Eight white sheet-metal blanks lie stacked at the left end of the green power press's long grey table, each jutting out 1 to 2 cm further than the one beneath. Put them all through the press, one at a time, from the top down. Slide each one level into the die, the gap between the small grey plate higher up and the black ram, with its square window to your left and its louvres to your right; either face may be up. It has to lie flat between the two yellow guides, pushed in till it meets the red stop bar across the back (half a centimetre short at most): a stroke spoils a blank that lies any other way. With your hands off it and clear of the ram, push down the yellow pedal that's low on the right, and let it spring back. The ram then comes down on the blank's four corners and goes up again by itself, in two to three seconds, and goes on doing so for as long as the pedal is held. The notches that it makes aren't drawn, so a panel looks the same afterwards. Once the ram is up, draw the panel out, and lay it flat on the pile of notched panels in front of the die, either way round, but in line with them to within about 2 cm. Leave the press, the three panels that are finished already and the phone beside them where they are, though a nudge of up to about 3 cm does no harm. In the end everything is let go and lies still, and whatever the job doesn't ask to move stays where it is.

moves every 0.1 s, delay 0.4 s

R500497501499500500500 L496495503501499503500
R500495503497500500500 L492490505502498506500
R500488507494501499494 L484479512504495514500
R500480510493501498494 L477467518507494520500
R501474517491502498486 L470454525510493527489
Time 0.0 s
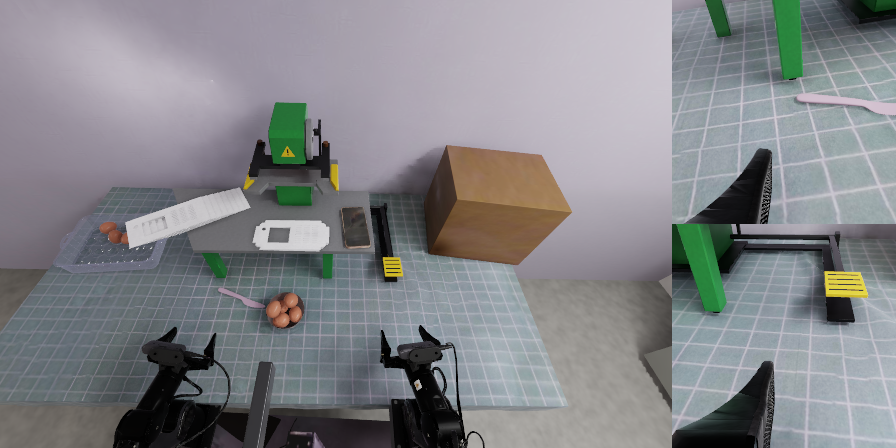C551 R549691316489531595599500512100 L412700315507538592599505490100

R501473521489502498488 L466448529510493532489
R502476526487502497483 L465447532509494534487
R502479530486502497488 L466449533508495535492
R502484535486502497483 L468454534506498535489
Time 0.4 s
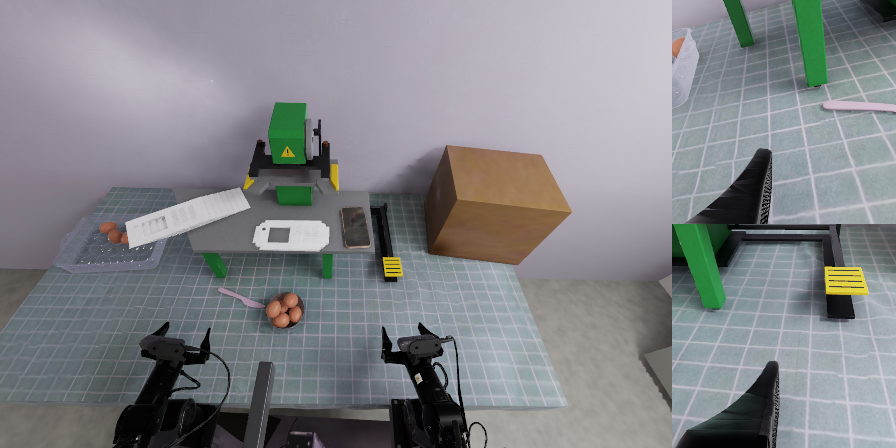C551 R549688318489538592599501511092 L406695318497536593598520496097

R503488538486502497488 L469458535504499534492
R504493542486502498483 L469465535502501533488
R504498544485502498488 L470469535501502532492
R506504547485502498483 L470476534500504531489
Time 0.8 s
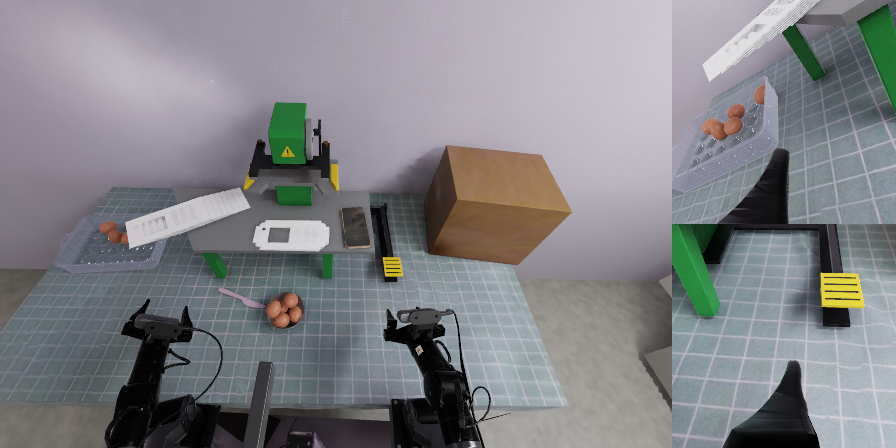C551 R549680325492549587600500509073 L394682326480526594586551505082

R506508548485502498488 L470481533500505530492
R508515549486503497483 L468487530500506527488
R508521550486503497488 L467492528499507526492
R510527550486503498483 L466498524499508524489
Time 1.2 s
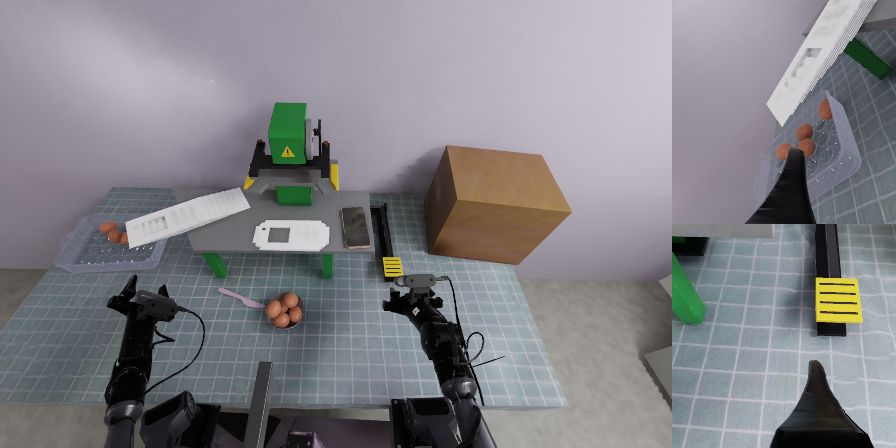C551 R550677339495564576600499507048 L380669338470515594558581506066

R510532549485502498488 L466504521499509522492
R511533544487502498485 L469506515500508519488
R510533538488502498490 L473507511500508516492
R509526528491502499489 L480505507501506512493
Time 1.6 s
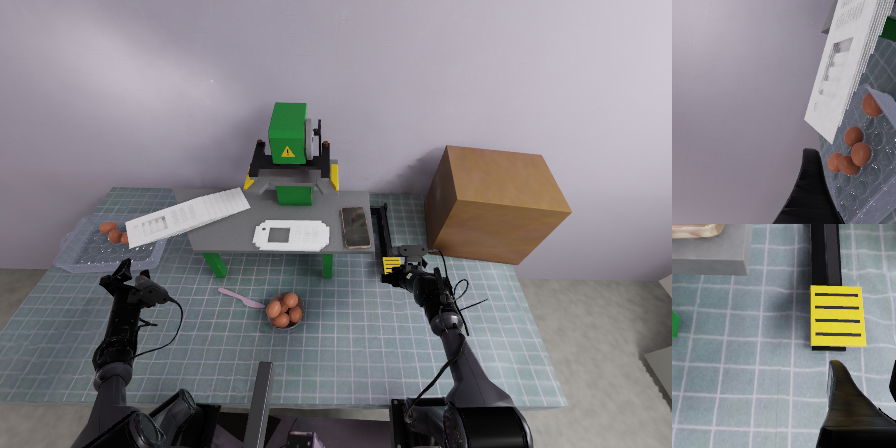C551 R552683356498576564600498505026 L368665348472509596532595500051

R508519520493502499494 L485503505501505508500
R506510510496502499500 L492500503501503505500
R505504505 L496498502501502502500
R504501502 L498497502
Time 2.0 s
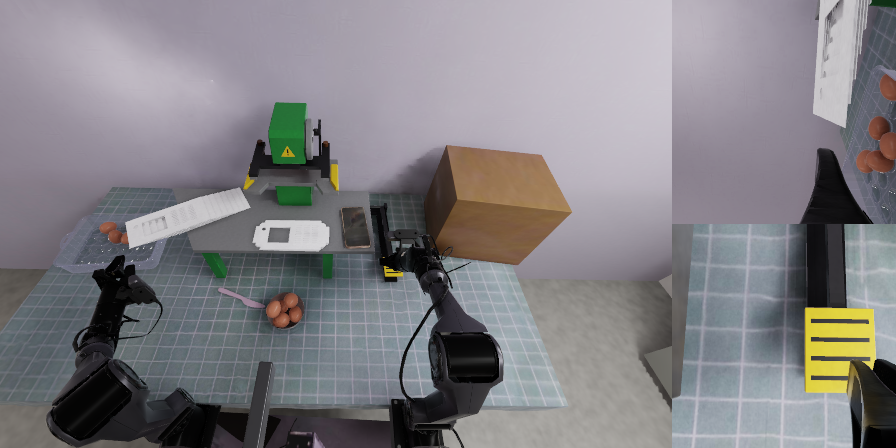C551 R554693369500585553600497504003 L358668353478507597512599496037

R503501501 L498497501
R503501501 L498497501
R503501501 L498498501
R503500501 L499498501
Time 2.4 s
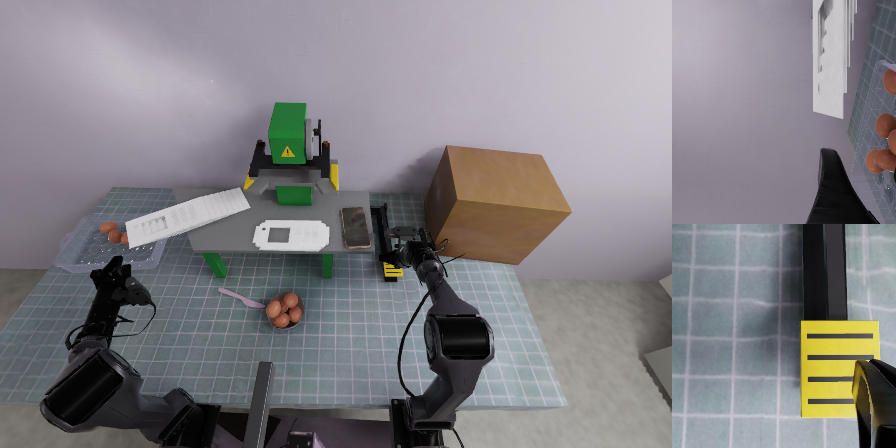C551 R555697373502587549600497503000 L355669354481506598507600495035

R502500501
hold
hold
hold
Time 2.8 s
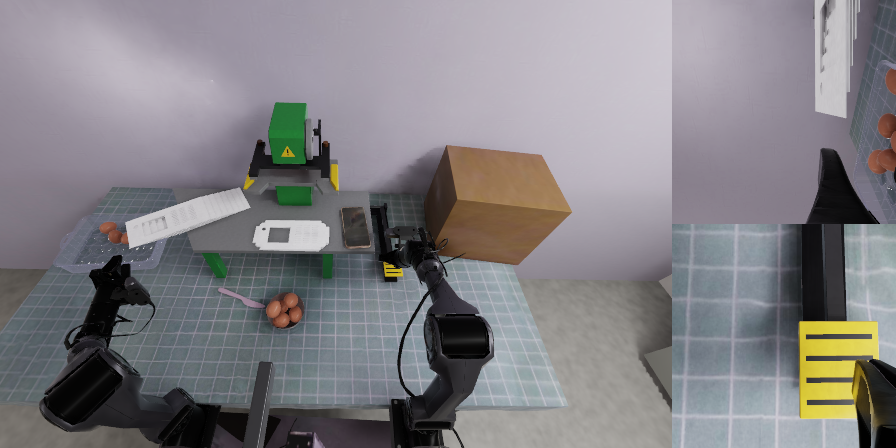C551 R555697373502587549600496502000 L355668355481505598506600496035

hold
R500501500 L499500504
R500503500 L499500507
R500506500 L497500514501499500500
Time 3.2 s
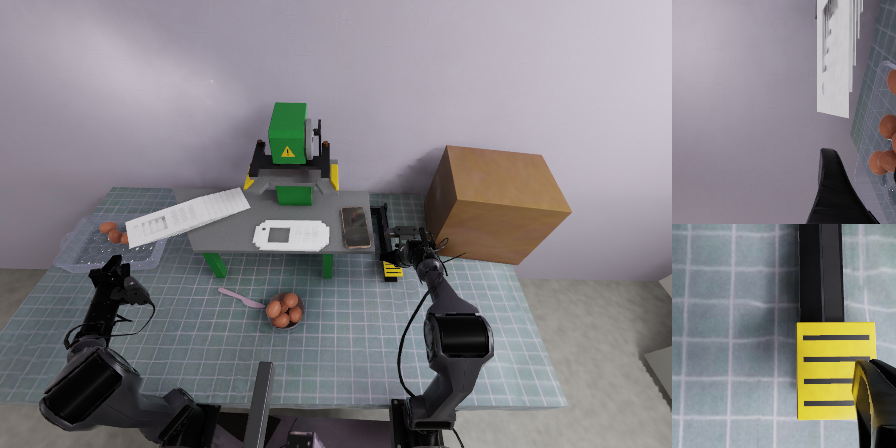C551 R556697373502588548600496502000 L355668355482505598507600496035

R500509500501500500500 L497500521
R501513500 L495501527501498501500
R501517500502500500500 L493501529
R501517499 L494502526
R500515499 L494502521
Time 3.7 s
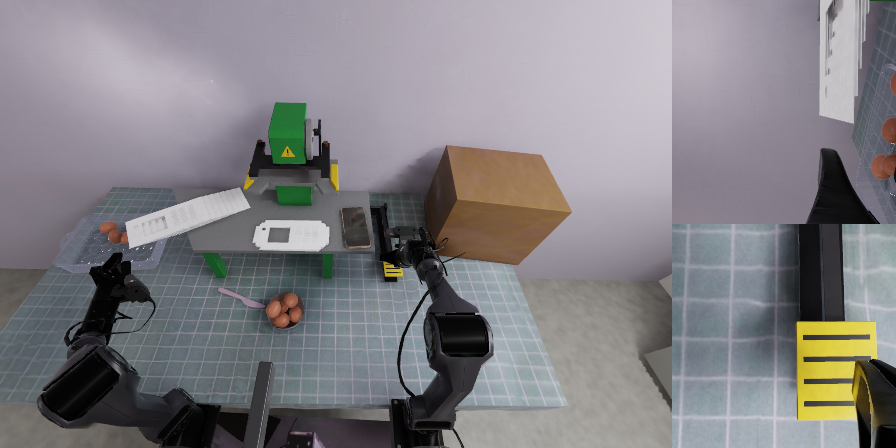C551 R556697373502588548600496502000 L355668357482504598507600497035

R499511499 L496502514
R499509500 L497502509
R499506499 L498502505
R498505499 L499502503
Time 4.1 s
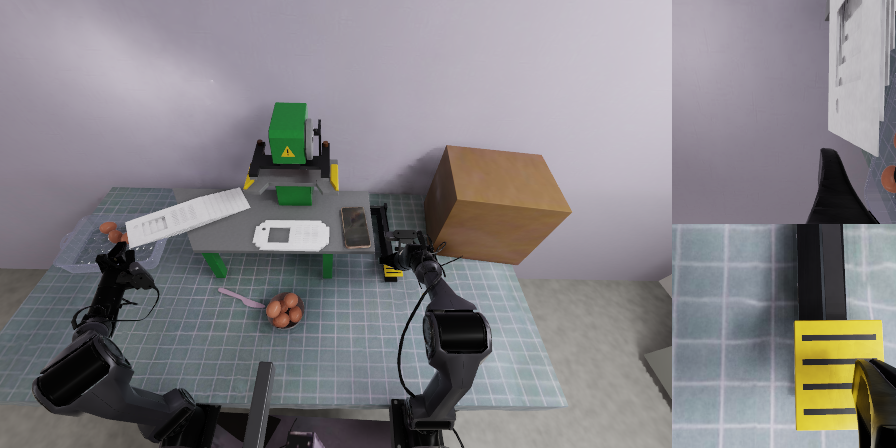C551 R556701373503587549600496502000 L353668366482502598506600499035

R498504498 L499501502
R499504498
R499503498
R498503499
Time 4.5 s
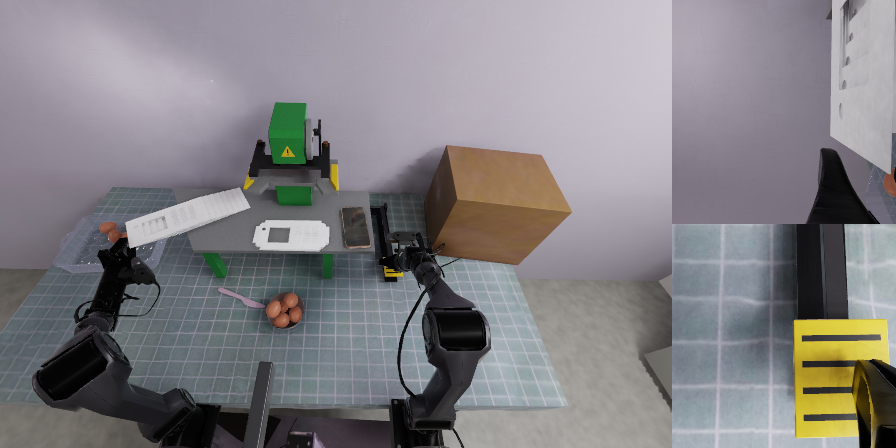C551 R556704374503587550600496501000 L352668369482503598506600499035

R499502499
hold
hold
hold
hold
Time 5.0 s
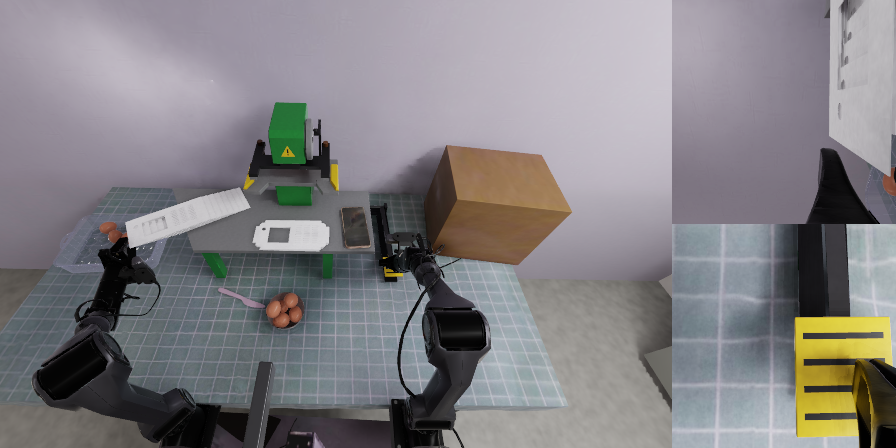C551 R556704373503587550600496502000 L352668369481503598506600498035

hold
L501500500501500500466
L500500500501500500466
L501500500501500500482
L501500499
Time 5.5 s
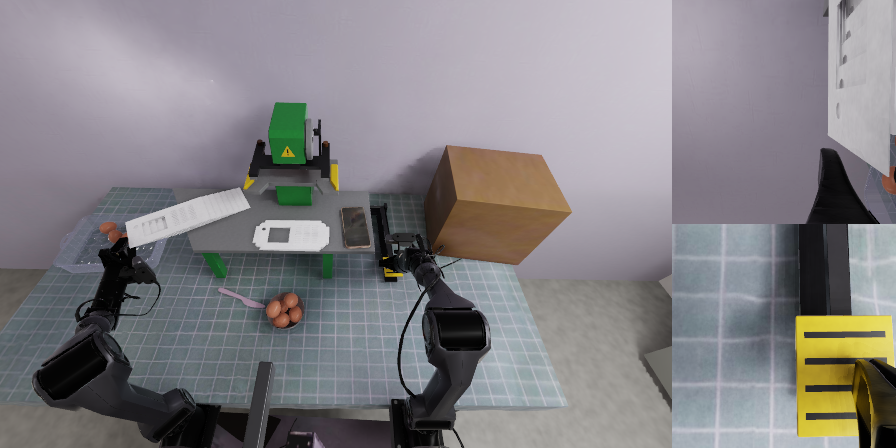C551 R556705373503587550600496502000 L352668369481504598506600498034

L501497499
L501494498
L507487496501502500500
L513479494501504500500
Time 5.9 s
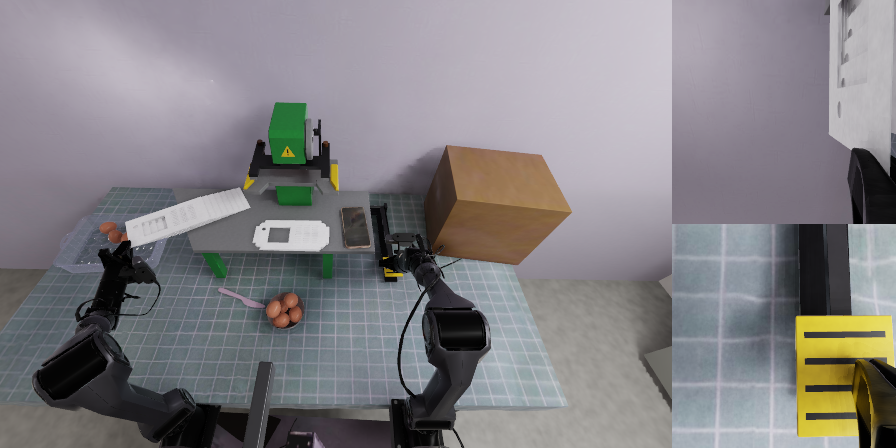C551 R556705373503587550600496502000 L352668370480503598506600498002

L530472491501509500500
L544468489501513499499
L561469488501517499499
L573472488500520498499
L580477491500519498499
L581479493500517498499
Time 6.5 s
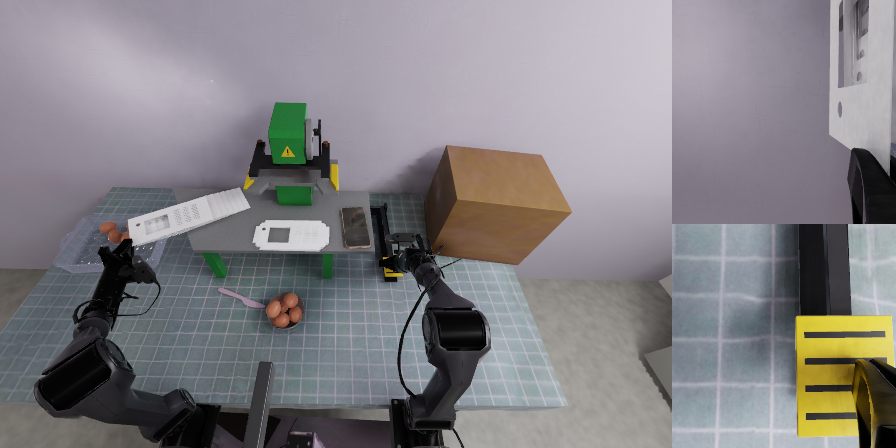C551 R556705373503587550600496502000 L357663368486503599505600498002

L579482498500514498499
L577483502500511498499
L575484506500508497499
L573484507500507497499
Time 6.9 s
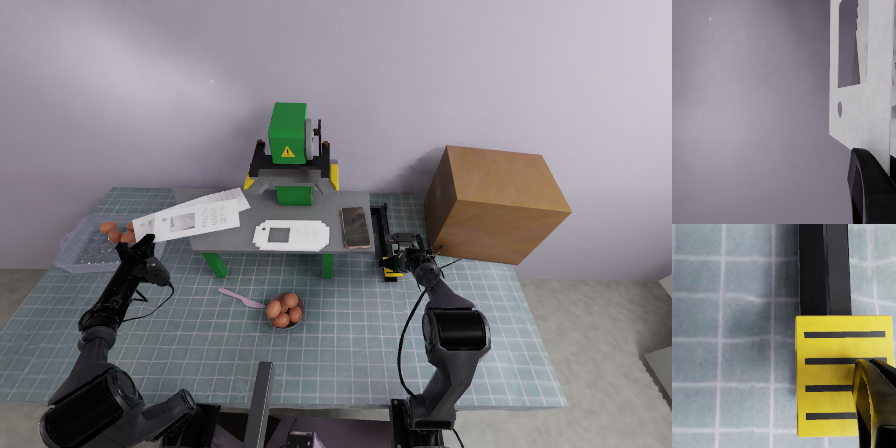C551 R556705373503587550600496502000 L381653367507502600503600498002

L568484509500506497499
L565481510501505498499
L556483511502504498499
L548487511501503498499
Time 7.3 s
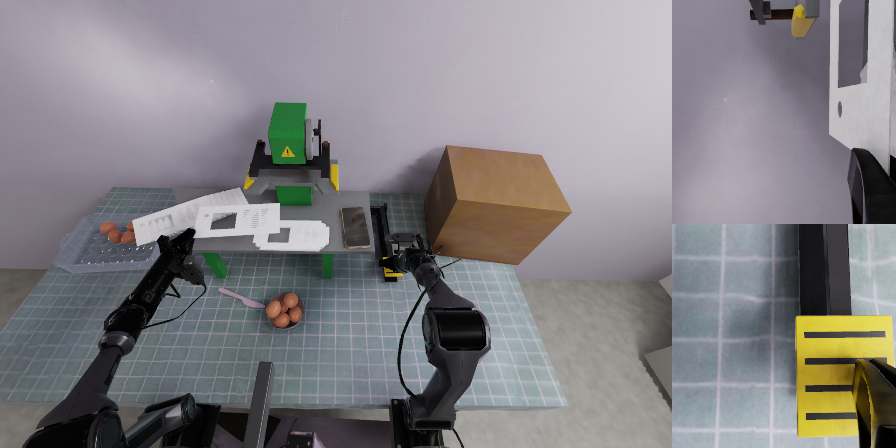C551 R556705373503587550600496502000 L410649370523503597503600496002

L532490509501502498499
L521491507
L510491504
L504491502
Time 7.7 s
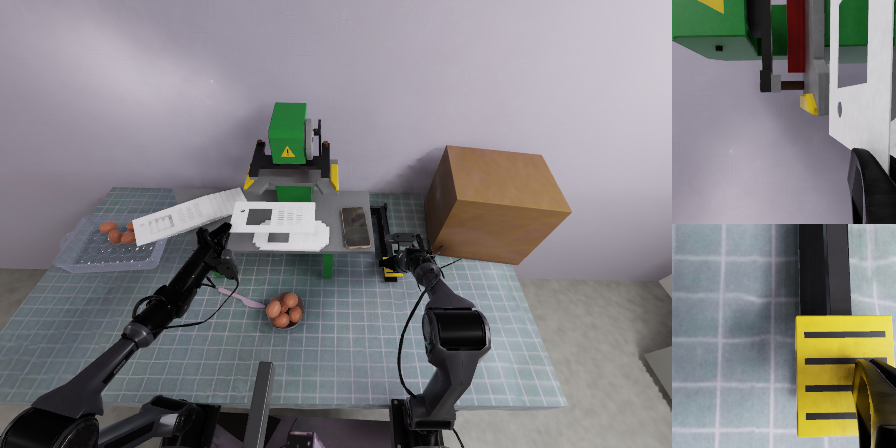C551 R556705373503587550600496502000 L433646373530503595503600496002

L500490501503500498499
L500490500503500498499
L500490500503500498499
L500490500503500498499
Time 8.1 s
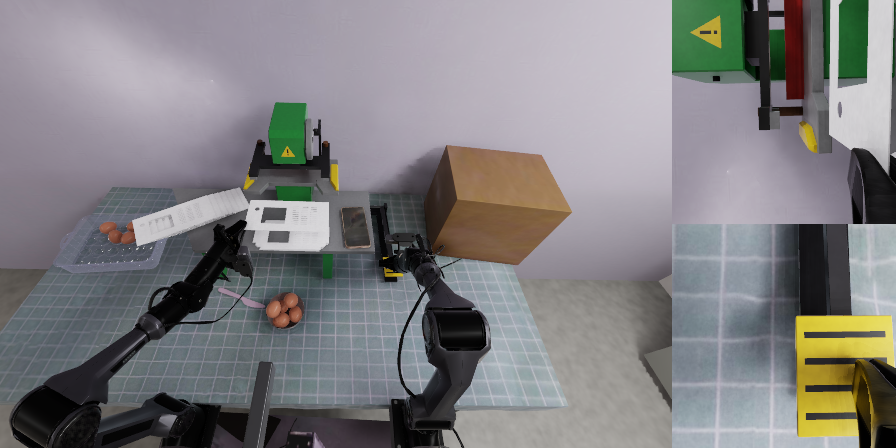C551 R556705373503587550600496502000 L440646375532504595502600495002

L499491500502500498499
L500492500
L500495500
L500497500
hold
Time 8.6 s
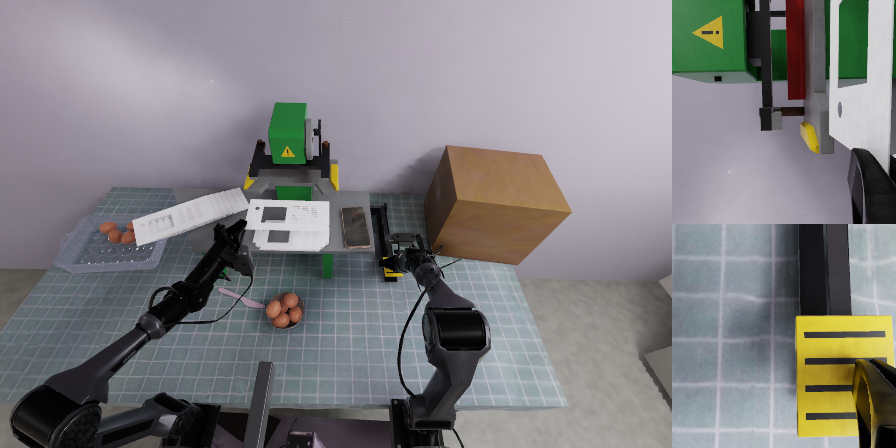C551 R556705373503587550600496502000 L440646375532504595502600495002

hold
hold
L500499504
L500498509
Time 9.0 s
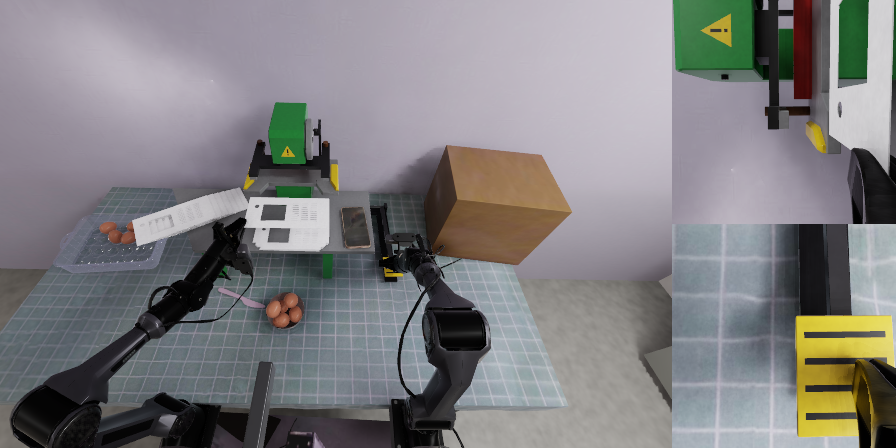C551 R556705373502587550600496502000 L440644375532502595504600496002

L499499520501500500499
L498501529
L498503534
L498504536
L498505535
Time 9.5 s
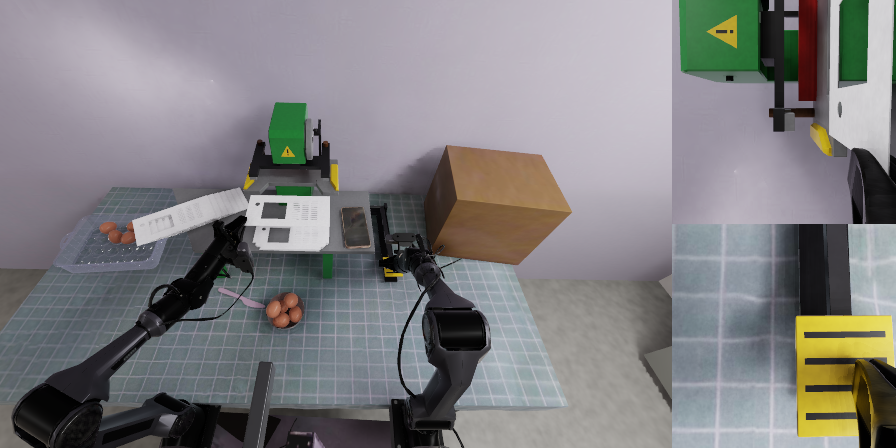C551 R556705373502587550600496502000 L441643377532501595505600497002

L497505534
L497505532
L497504530
L497504526
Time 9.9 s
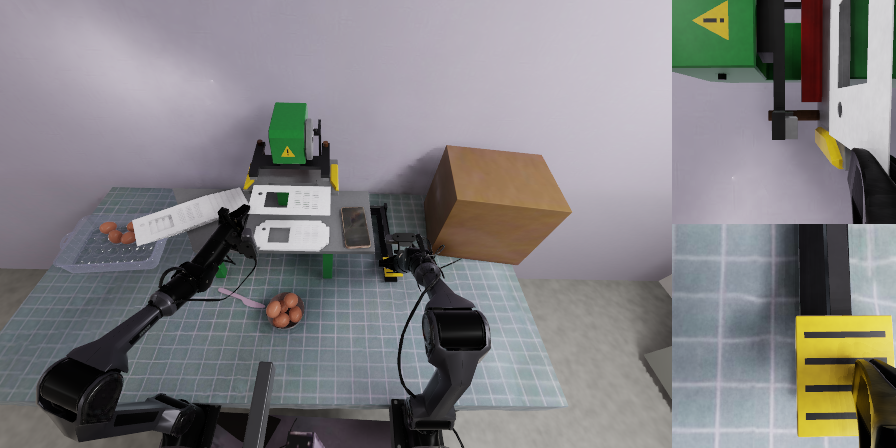C551 R556705373502587550600496502000 L441643388532501595504600498002

L497505523
L496505515
L496505509
L497505504498499500532
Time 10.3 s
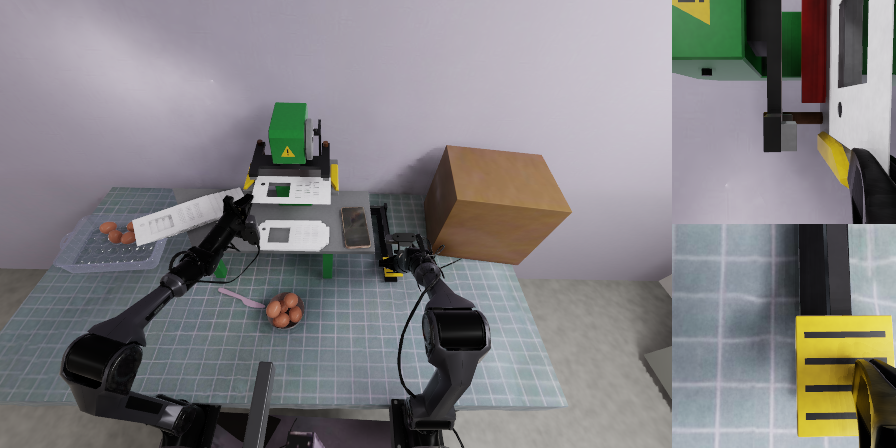C551 R556705373502587550600496502000 L441644398532501595504600498002

L497504503498499500532
L505506501498501501521
L513509500497503502500
L531511499497506502500
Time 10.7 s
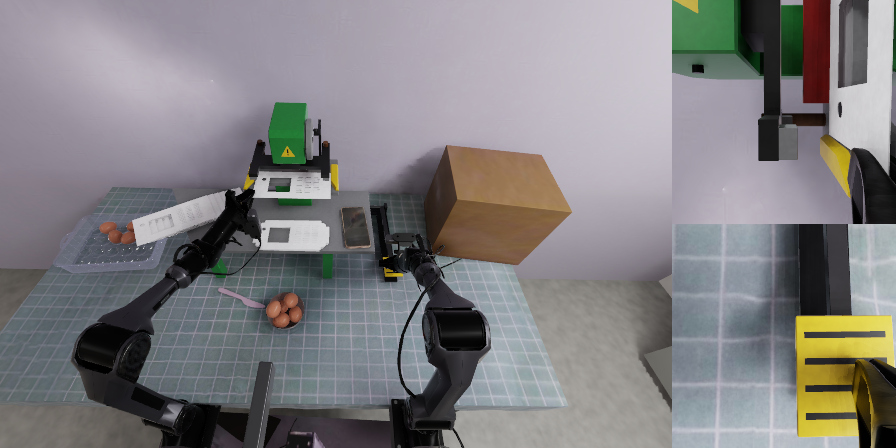C551 R556705373502587550600496502000 L441644403533500595505600498007

L546512498496509503500
L555513500496509503500
L557513502496509503500
L550514503496507503500
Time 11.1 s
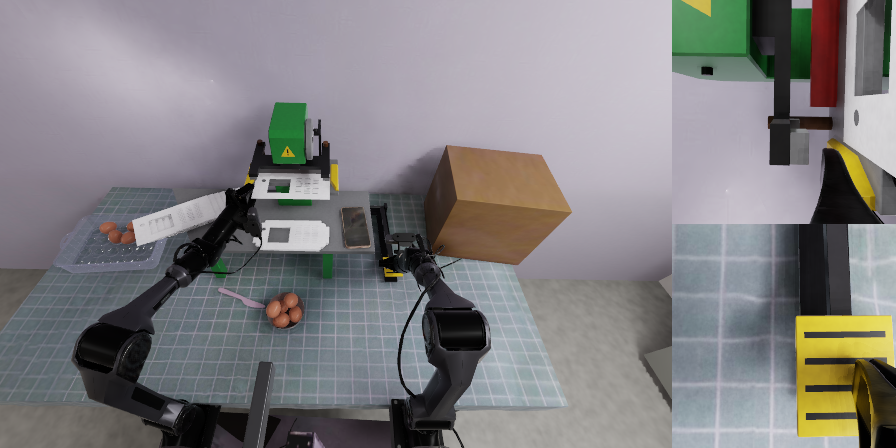C551 R556705373502587550600496502000 L443642403534499594506600499032

L542514503496505503500
L526514503496503504500
L514513503496501504500
L505513502496500503468
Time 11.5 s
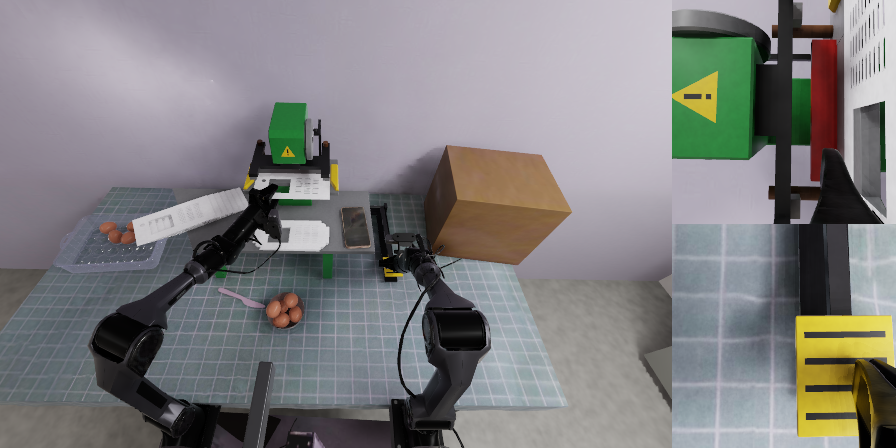C551 R556705373502587550600496502000 L461642403545498589506600499032

L502513501497500503468
L501513501497500503483
L501510501497500503500
L501509504497500502500
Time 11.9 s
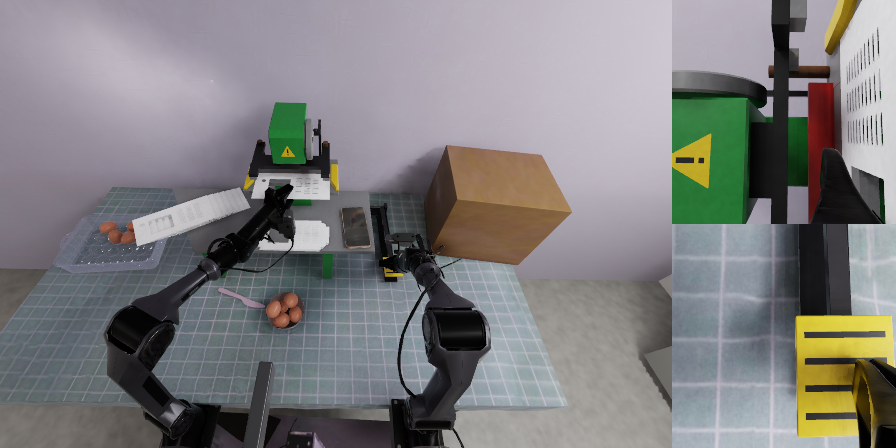C551 R556705373502587550600496502000 L470642403549499587505600498032

L500507507
L500503514
L500503520
L500503523
